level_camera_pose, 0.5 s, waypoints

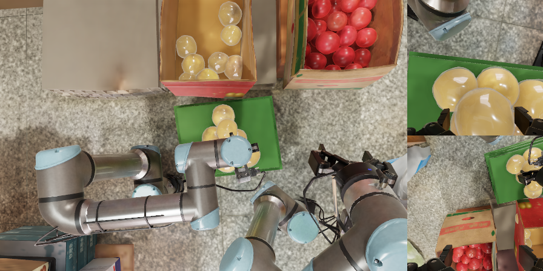R 235 691 12, 8 89 45, -99 1 16, 87. L 15 1072 13, 0 100 0, -97 0 -25, 86. Camera 1205, -9 99 7, 100 9 0
R559673253508589545401501516087 L504768253500600500403500475086

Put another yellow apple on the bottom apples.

R559673253508589545401501516088 L504759253499600500403499475086
